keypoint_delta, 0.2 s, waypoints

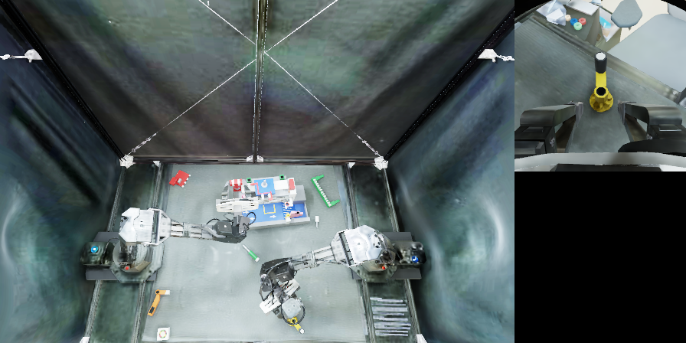R 150 1160 -2, 42 71 -57, -81 1 -59, 39. L -51 1017 443, -9 26 96, 100 0 10, 48. Camera 1219, 3 90 43, 100 -3 0

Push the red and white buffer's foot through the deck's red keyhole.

R500500500503500503496500498 L501515500455500496542499504
